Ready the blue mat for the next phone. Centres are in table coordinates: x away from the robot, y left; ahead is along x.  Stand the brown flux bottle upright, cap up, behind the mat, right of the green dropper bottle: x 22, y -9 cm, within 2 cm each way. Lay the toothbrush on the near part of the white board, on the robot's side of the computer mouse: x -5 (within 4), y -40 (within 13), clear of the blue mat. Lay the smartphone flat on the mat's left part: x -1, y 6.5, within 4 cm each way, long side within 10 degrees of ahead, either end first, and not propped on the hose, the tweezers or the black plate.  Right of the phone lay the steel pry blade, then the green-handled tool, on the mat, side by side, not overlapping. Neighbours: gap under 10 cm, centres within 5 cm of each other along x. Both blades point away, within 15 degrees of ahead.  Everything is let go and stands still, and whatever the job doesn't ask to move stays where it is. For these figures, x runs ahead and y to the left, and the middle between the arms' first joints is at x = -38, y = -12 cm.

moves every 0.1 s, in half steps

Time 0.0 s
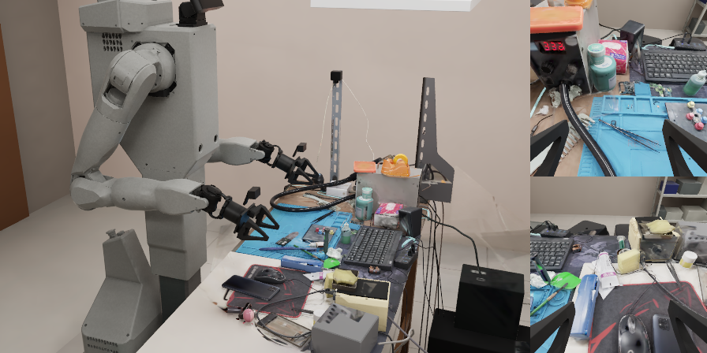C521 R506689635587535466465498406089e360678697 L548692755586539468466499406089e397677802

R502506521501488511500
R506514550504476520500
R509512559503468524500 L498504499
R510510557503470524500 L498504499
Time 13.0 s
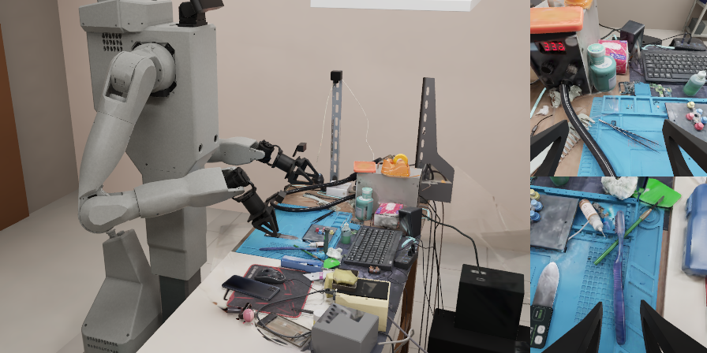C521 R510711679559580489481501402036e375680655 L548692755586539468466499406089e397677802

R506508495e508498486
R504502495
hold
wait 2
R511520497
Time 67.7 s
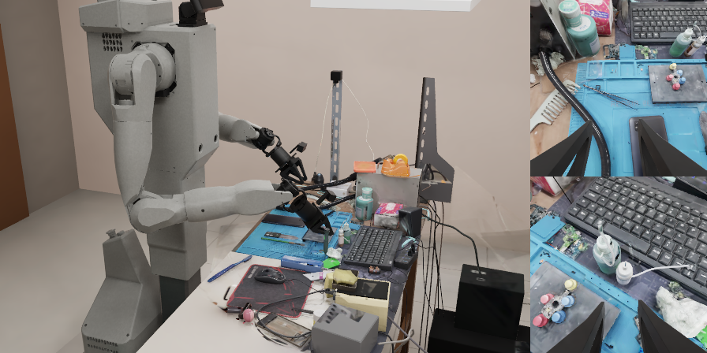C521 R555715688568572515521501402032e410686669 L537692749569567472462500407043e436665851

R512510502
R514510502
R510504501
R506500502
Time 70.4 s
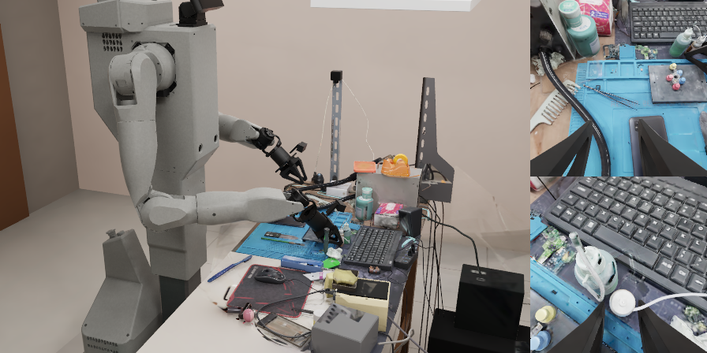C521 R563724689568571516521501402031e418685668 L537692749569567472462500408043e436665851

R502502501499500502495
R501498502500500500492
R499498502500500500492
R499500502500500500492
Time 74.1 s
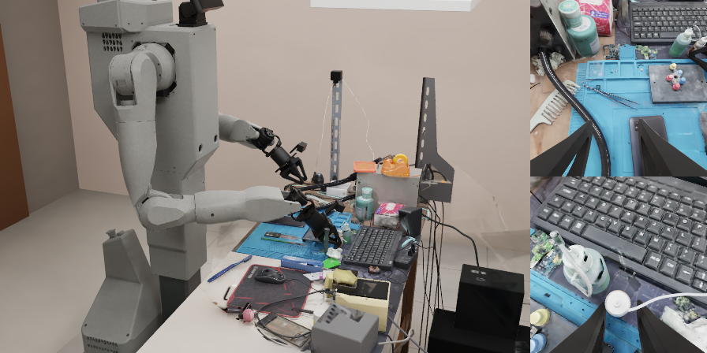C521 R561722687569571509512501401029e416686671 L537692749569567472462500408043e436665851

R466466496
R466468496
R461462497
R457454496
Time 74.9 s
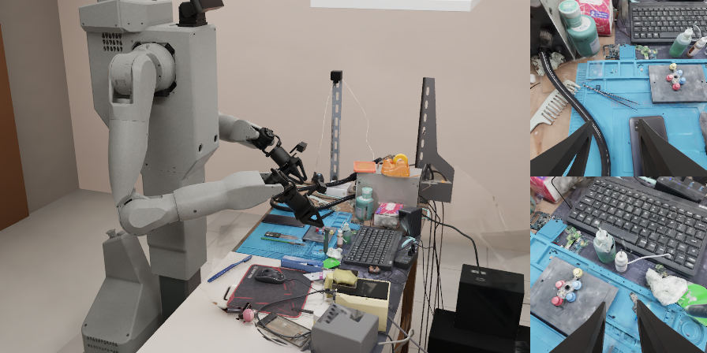C521 R547706686569571509512502401029e404685661 L537692749569567472462500408043e436665851

R500494494e504496487
R501498504
R499498504
hold
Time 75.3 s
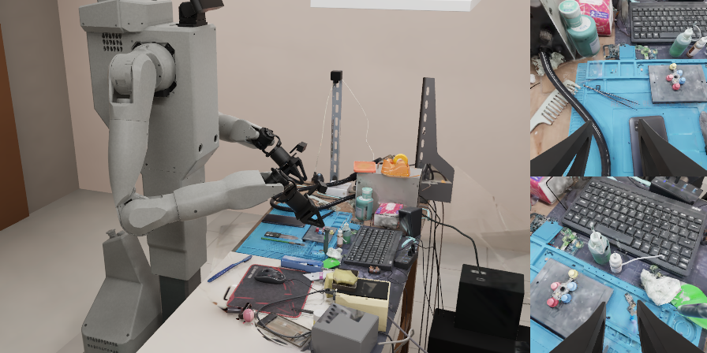C521 R547706685570571509511501401029e404685659 L537692749569567472462500408043e436665851

hold
hold
hold
hold
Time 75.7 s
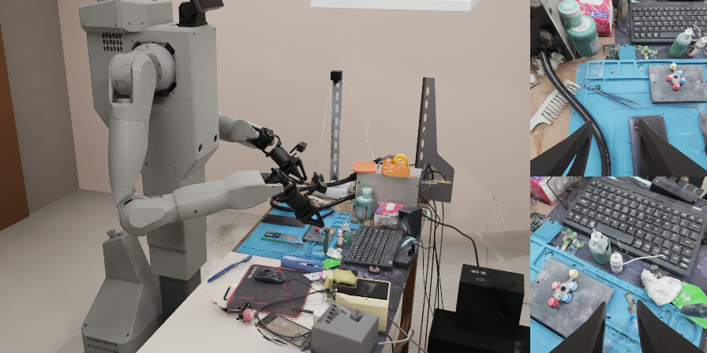C521 R547706685570571509511501401029e404685659 L537692749569567472462500408043e436665851

hold
hold
hold
hold
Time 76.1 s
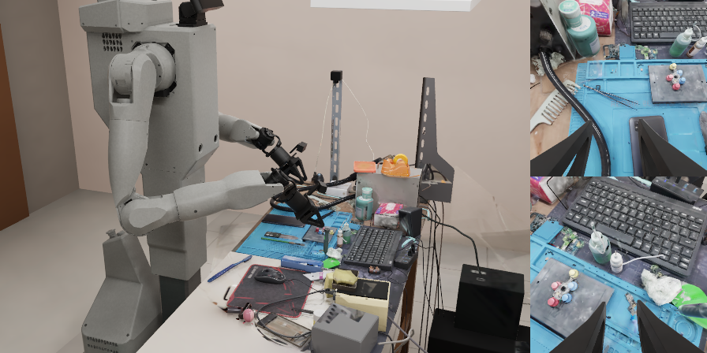C521 R547706685570571509511501401029e404685659 L537692749569567472462500408043e436665851

hold
hold
hold
hold
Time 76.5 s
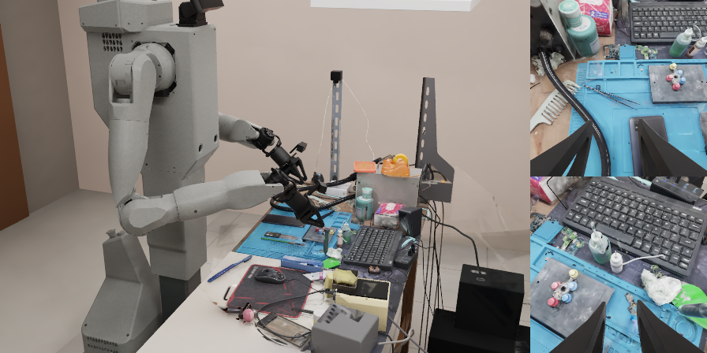C521 R547706685570571509511501401029e404685659 L537692749569567472462500408043e436665851

done
